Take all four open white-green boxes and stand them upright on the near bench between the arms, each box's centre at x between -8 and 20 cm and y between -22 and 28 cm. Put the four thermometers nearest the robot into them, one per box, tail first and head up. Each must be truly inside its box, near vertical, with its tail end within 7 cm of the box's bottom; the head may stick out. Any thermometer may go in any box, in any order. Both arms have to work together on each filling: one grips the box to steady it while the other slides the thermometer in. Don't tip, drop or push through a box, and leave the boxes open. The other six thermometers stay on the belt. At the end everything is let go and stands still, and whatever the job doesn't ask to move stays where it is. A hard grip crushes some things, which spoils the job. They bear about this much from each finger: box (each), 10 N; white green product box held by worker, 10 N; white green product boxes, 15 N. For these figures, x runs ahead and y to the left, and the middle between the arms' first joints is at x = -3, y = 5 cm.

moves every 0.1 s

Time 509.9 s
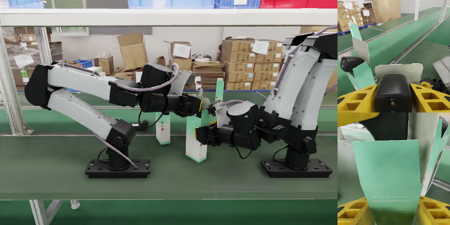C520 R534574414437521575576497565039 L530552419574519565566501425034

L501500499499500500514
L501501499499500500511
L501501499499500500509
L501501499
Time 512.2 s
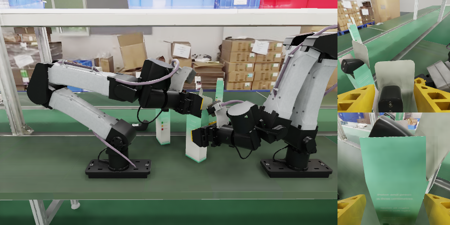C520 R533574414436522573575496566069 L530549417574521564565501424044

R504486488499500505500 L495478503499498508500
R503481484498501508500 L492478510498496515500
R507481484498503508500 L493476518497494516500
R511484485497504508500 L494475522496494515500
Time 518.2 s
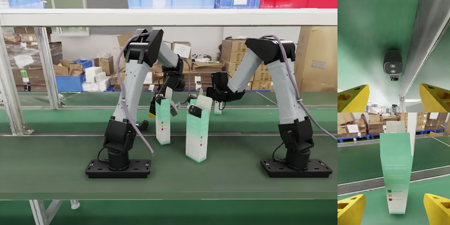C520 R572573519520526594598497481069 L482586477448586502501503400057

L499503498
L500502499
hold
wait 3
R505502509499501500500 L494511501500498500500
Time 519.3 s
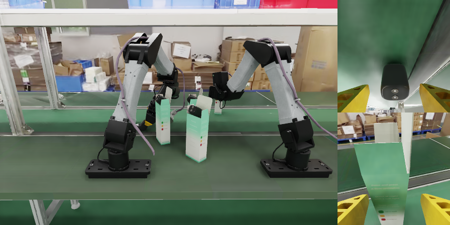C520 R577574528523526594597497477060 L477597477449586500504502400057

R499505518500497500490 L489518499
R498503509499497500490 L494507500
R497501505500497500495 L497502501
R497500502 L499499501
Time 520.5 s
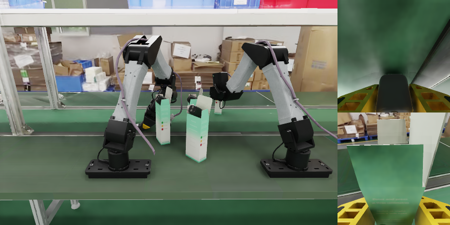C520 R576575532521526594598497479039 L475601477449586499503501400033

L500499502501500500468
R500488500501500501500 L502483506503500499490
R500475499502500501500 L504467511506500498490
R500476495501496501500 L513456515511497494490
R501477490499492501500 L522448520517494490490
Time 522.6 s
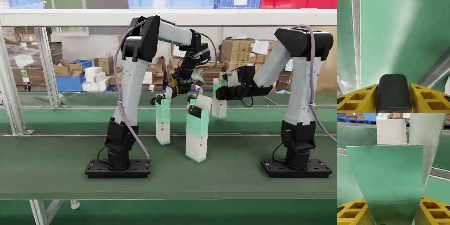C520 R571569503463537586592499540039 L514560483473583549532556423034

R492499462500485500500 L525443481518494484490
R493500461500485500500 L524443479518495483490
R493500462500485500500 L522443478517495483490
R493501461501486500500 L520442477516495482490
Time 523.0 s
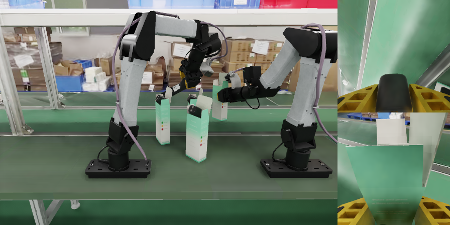C520 R570569494452536580586500552039 L523549477480579559540561431034

R493501461501486500500 L519441477516495481490
R494502461501486501500 L517442477515496481490
R494501461501486501500 L516441476514496480490
R494502460501486501500 L514440475513496480490
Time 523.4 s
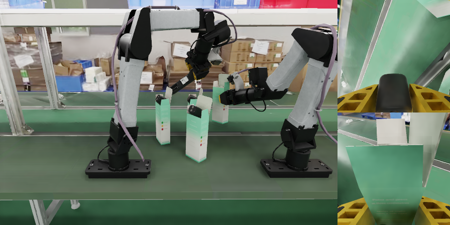C520 R569568486443535575580500560039 L529540471488574566547563438034

R494502461501486501500 L513441476513496480490
R493503459501485501500 L515443475512497479490
R493504456501485501500 L517446474511497479490
R493504461501486501500 L514453477509497481490
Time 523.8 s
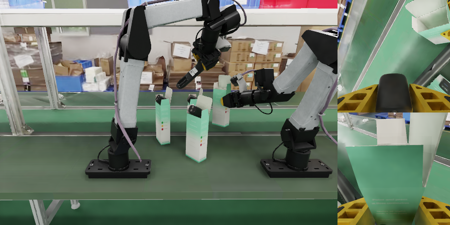C520 R568568475433533566570501571039 L538527463499569573557560444034

R494504462501487501500 L512453477509496480490
R494506462501487501500 L511453476508496479490
R494507461501486501500 L512452474508496478490
R494507462502486502500 L514455472507496475490
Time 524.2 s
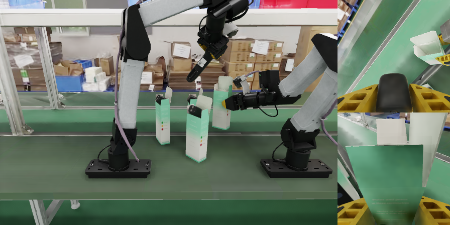C520 R566567466425531558562501579039 L544516456509563577568553449034

R494507462502486502500 L515460471505495474490
R494508460501485502500 L513470468502493472490
R494508460501485502500 L511476466500492470490
R494510460502484501500 L511488468498490469490
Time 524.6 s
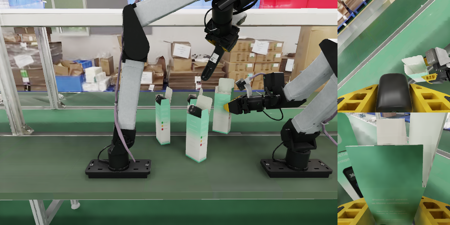C520 R566568458419529550553501585039 L551511447519558579578540452034

R493511460502483501500 L511494471497488468490
R494517466501483501500 L504498484496486470490
R495521471501483501500 L499497495496484470490
R496520480501487500500 L497499508497487477490
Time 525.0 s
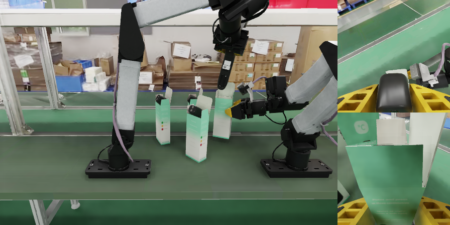C520 R564571450412528537539500592039 L559516441526554580591513462034

R497514487502491501500 L497498513498490482490
R498507491504495501500 L497499515499494488490
R498507492502497501500 L496498514499496491490
R499508491 L495498508499498494490
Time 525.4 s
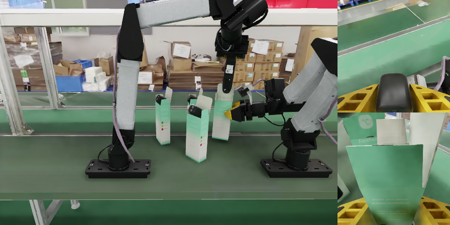C520 R564572451410526535535497594039 L561520446525552582595504469034

R499509490 L494497504499500496490
R499508489 L495497501500500496490
R499508489 L495496501500500497490
R499508489 L494495501500500497490
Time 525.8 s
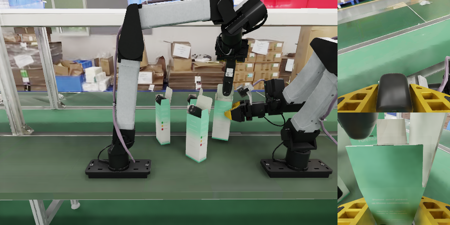C520 R564573451410526534535497594039 L562522447524553581595504470034

R499508489 L494495501500500497490
R499505492 L495497501
R499501495 L495495500501501497490
R500500497 L494492500501501497490
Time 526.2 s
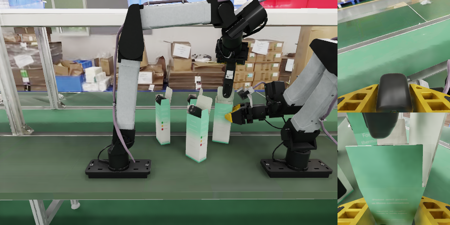C520 R564574449409527533534499594039 L562525448523553582595504470034

L493489499500501497490
L492486499500501497490
L493486498500501496490
L493486498501501496490
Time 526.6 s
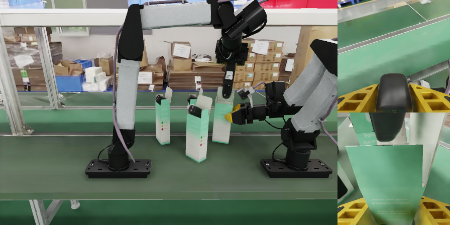C520 R564574448409526533533498594039 L562525448524553581595504470034

L493487498501501497490
L495491499
L499497500
L501502500
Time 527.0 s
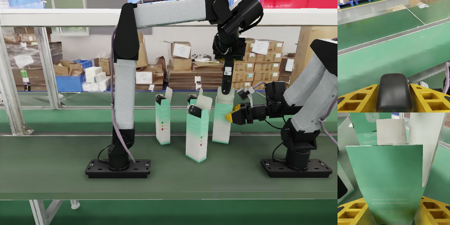C520 R564574448409526533533498594039 L560521448526551582595501469034

L501503500
L501502500
L501502500
L501502500
L501502500
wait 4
L498504504500497498490
L496507507500495497490
L494513508500495497490
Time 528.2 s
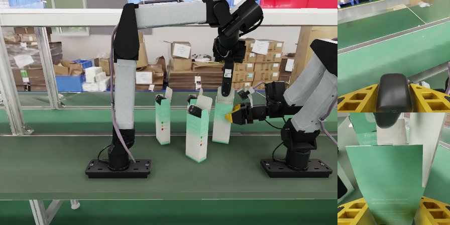C520 R564574448409526533533498594039 L561524449525552582595501470034

L494514506500496497490
L493519503501497497490
L493520502501497497490
L493526501501498498490
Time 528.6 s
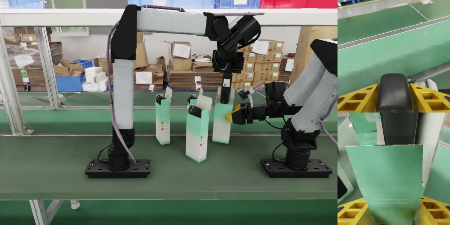C520 R564574448409526533533498594039 L560534450524552582596500472034

L494530501501498498490
L493533501501498498490
L493530501
L493519501
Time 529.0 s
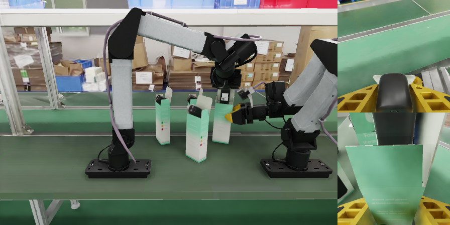C520 R564574448409526533533498594039 L560547450524552582596501472034

L495513501500498499490
L497509501
L498509501501498499490
L498510501
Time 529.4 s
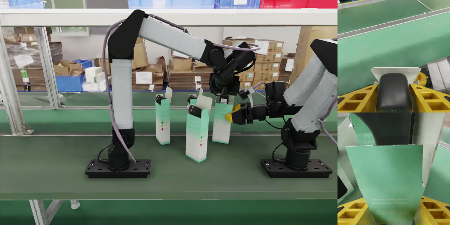C520 R564574448409526533533498594039 L559552450524552582596501472034

L498509501
L499509501500498501490
L499509502
L500509502
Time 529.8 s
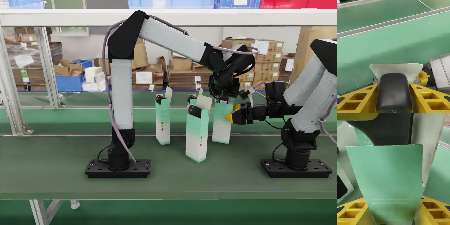C520 R564574448409526533533498594039 L559554450524552582596500472034

L499508501500498500490
L498505500500499499490
L499504500
L499502500
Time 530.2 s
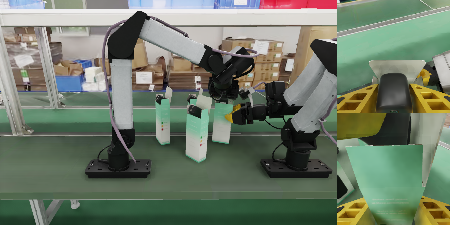C520 R564574448409526533533498594039 L559555449524552582596500472034

L499500500500499499514
L499499500500499499511
L499499500500499499509
hold
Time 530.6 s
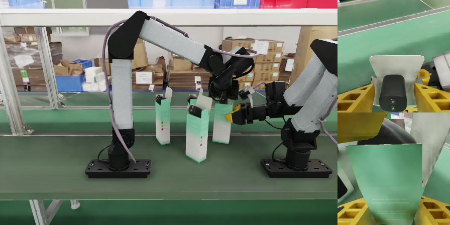C520 R564574448409526533533498594039 L559555449524552582596500472044

hold
hold
hold
hold
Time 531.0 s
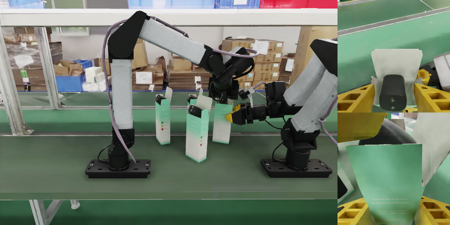C520 R564574448409526533533498594039 L559555449524552582596499472044

hold
hold
R500499500500500500531 L503490495501501498500
R500499500500500500531 L507480491501502496500
R502492503503500500515 L506475490501502496500
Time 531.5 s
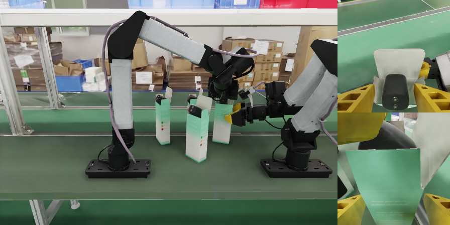C520 R564574448409526533534498594069 L558555449523552582596501472044

R504484506505500501500 L506470491501501495500
R509484504506500500500 L506464492501501494500
R512485501506499500500 L506462492501501493500
R517486498506499500500 L506461490501501493500
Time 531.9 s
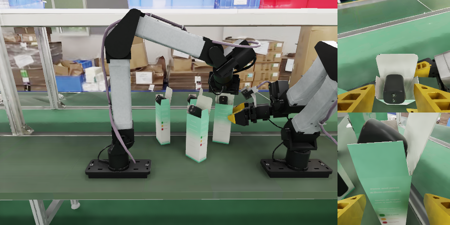C520 R568574447410527535536501593069 L558549447524552582596500472044

R518485497508498500500 L505463489501501494500
R512484499510497500500 L505469491501501494500
R510482500511496499500 L503473493501500495500
R510484499508496500500 L502476494500500496500
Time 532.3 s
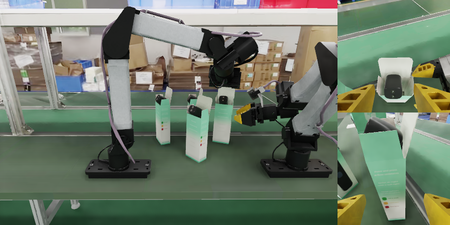C520 R573573445411528535537504593069 L558544444524552582596500472044

R511484500509497500500 L502476495500500495500
R509484502510497499500 L503476495501500495500
R505485503510497499500 L503479496501500495500
R504486503509496499500 L502482496501500496500
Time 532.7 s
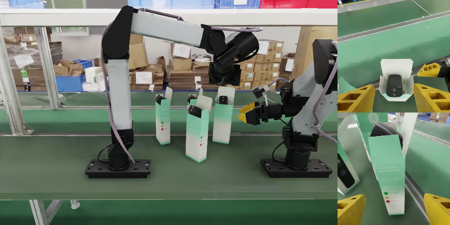C520 R576572444410528535537502593069 L557541444523552582596500473044

R504486500506497500500 L500485497500500497500
R505486500507497499500 L499486497500500498500
R505486501508497499500 L500485497500500498500
R503487504509497499500 L502484497500500497500
